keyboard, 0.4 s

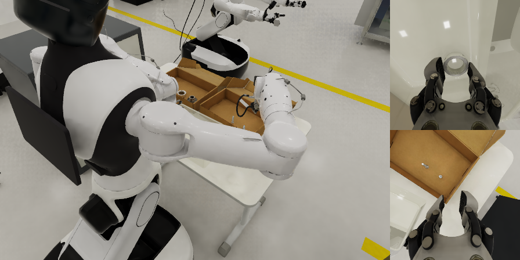R 276 704 841, 8 85 52, 99 0 -16, 33. L -117 858 854, 5 98 -18, -75 -8 -66, 50. Camera 879, 0 69 72, 100 0 0

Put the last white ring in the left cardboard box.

L> r24 x40
